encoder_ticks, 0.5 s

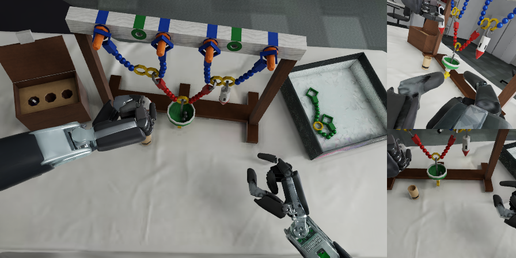R joints -10 -48 26 -116 -14 1 -25, 340 -171 161, 63 78 -2, 73 -59 35, 29, tips 9 16 127, 9 75 144, -2 35 87, -18 32 83, -36 29 82. L joints -86 56 -80 -93 -105 7 5, 455 60 212, 85 -47 -22, -50 -86 -12, 19, tips -7 12 126, -5 63 143, 4 33 85, 21 31 80, 37 31 78. Camera 154 1 757, 40 -7 -91, -1 -100 7
1937,1507,2348,732,1894,2054,1759,29,9,16,127,9,75,144,-2,35,87,-18,32,83,-36,29,82,1068,2681,1135,994,849,2132,2105,19,-7,12,126,-5,63,143,4,33,85,21,31,80,37,31,78

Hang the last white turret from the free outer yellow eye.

2110,1346,2203,703,1748,2033,1821,40,9,16,127,9,76,144,-2,35,87,-18,32,83,-36,29,82,1030,2669,1124,1088,844,2095,2207,0,-7,12,126,-5,64,143,4,34,85,21,31,80,37,31,78
